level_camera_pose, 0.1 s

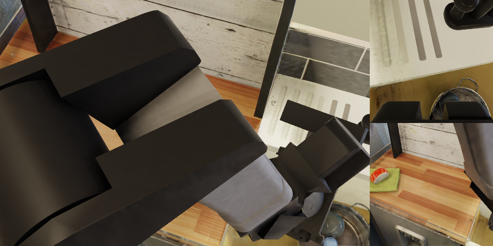R 154 651 226, 42 83 37, 83 -20 -52, 4. Camera 596, 0 86 50, 100 0 0
R539663306542583537583480448004

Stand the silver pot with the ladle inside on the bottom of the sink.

R542665307545580539583478448000
